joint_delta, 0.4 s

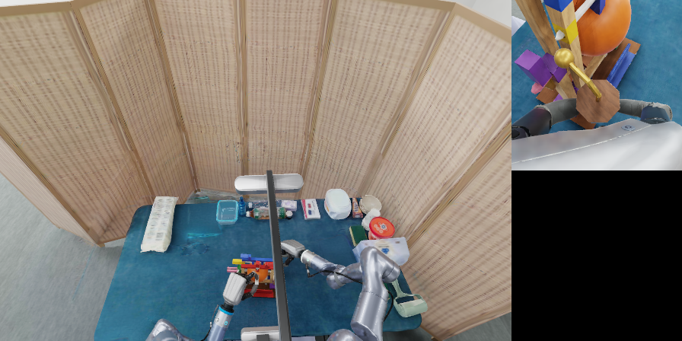R joints 62 -72 0 -91 -64 38 15, 418 -97 123, -31 66 -69, 90 43 0, 36, tips -12 97 121, -23 133 135, -28 81 85, -45 83 78, -63 85 72. L joints -31 -119 5 -74 94 103 18, 303 3 192, 29 -90 -33, 66 -5 75, 13, tips -6 95 114, 14 114 144, 16 84 79, 34 90 74, 51 88 66. Camera -97 30 1247, 69 -3 -72, -4 -100 0

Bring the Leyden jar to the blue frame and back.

R426566471498284548645464t500500500i500500500l500500500 L500501500496499499502487t500500501i500500500
